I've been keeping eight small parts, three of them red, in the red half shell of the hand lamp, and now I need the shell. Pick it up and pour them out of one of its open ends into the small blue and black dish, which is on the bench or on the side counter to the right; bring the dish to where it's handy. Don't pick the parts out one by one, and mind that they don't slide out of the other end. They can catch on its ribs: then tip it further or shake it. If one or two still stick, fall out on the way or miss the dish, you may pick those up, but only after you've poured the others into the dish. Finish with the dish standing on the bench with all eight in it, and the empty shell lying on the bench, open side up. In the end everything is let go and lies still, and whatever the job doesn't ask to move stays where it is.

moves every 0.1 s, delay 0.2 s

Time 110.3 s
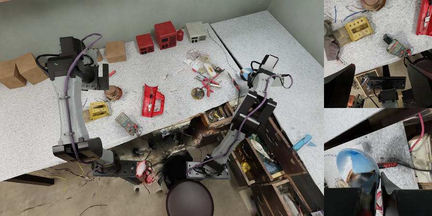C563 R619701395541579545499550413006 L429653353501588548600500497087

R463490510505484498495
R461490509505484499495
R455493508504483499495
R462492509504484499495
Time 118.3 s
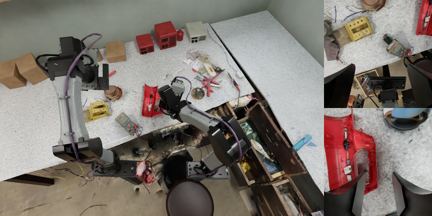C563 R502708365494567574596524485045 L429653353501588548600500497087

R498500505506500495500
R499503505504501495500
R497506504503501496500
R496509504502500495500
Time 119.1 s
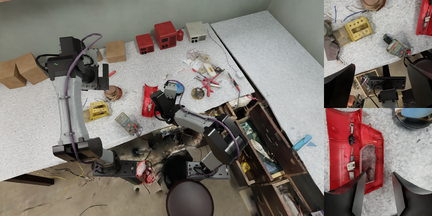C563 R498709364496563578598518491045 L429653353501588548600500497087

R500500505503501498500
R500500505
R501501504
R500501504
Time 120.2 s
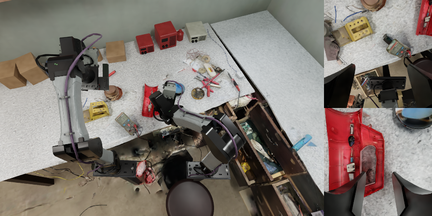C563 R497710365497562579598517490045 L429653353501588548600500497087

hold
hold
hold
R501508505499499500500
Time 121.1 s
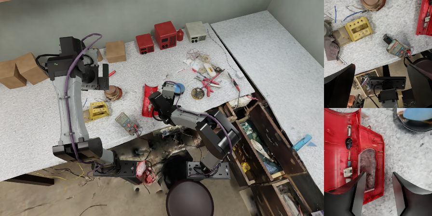C563 R497715368499561579598515490045 L429653353501588548600500497087

R495517510500497504500
R496515509500497504500
R498511505500498503500
R500511501498498502500
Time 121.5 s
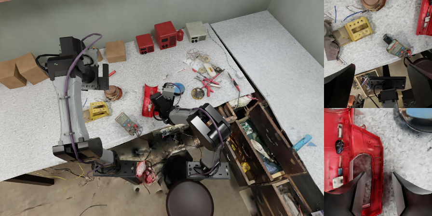C563 R497723371498561579598515490045 L429653353501588548600500497087

R501511497497498501460
R503512496496498501460
R503511496496498501473
R503511496496498501482
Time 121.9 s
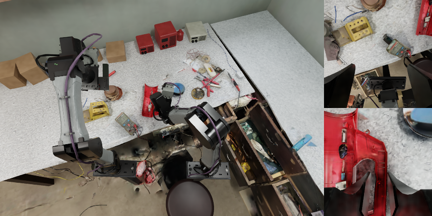C563 R496723373496559581598518492023 L429653353501588548600500497087

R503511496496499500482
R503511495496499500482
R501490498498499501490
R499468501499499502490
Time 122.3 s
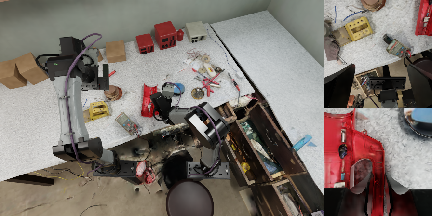C563 R496723373496559581598518492019 L429653353501588548600500497087

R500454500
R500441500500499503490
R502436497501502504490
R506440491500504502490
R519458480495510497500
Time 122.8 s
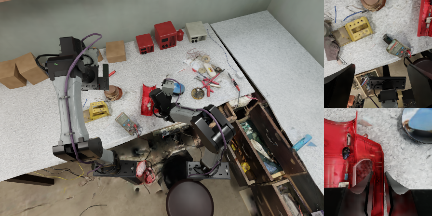C563 R495713374496559581598519492009 L429653353501588548600500497087

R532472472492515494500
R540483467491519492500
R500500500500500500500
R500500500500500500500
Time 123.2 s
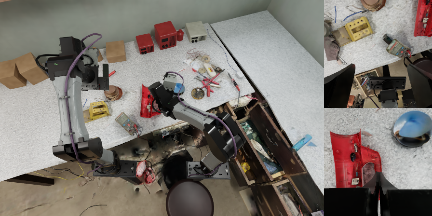C563 R499700371503559580597516484000 L429653353501588548600500497087

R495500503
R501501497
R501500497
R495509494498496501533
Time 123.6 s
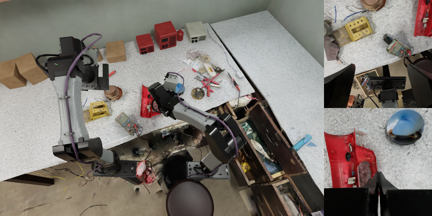C563 R500700370506559580597515482000 L429653353501588548600500497087

R489518490497492502533
R484528487496489503534
R479534485496486505511
R479536492497488505512
R481534498498489506507
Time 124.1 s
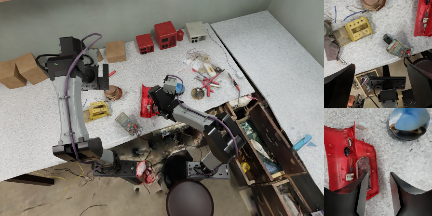C563 R499705368502560580598514486039 L429653353501588548600500497087

R483522501499492506500
R488517506500495505500
R493513509501497505500
R496516510500498504500
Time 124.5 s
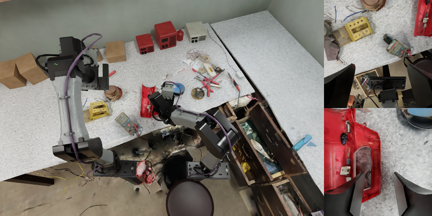C563 R496715366496563578599515493048 L429653353501588548600500497087

R498514506499498503500
R499511506499498503500
R498510504499498503500
R498511503499498502500
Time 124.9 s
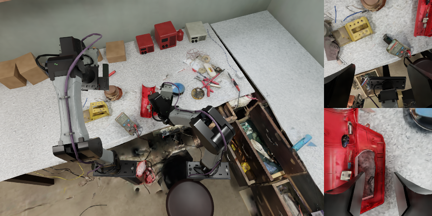C563 R494719368493562579598517495048 L429653353501588548600500497087

R499511502
R499511501
R498511502
R498512502498499502500
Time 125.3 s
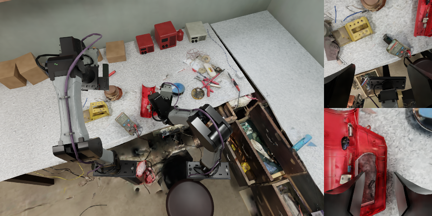C563 R493721370493561579598518495048 L429653353501588548600500497087

R499510501
R499506501
R501506499
R501506499498499502500
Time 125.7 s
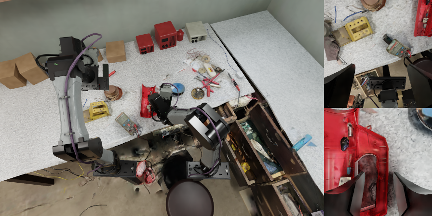C563 R492723371492560580598519495048 L429653353501588548600500497087

R501506498498499502500
R501506498497499502500
R502506498497499501500
R502506498497499501500
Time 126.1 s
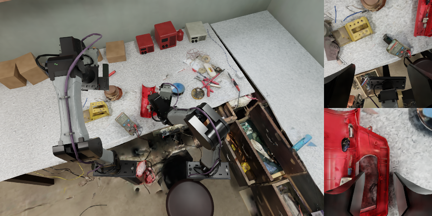C563 R492723371492560580598519496048 L429653353501588548600500497087

R502506498497499501500
R502506498497499501500
R502506498497499501500
R502506498497499501500
R501506497
R501506496
R501506496
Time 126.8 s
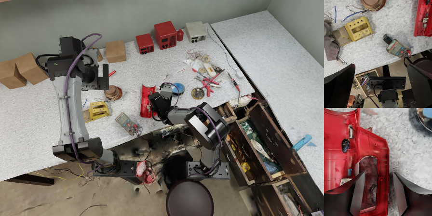C563 R492722372491560580598520496048 L429653353501588548600500497087

R501506496
R502509495497500499493
R503512495496500499493
R504513495497499499490
R504515495497499499494
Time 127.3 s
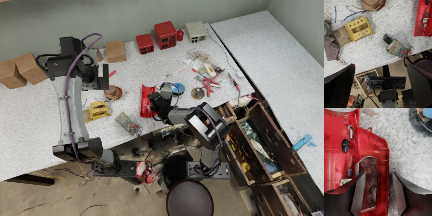C563 R492723372491560580598520496045 L429653353501588548600500497087

R504515494496499499491
R503516493496499499494
R504516492495499498465
R504516491495499498468
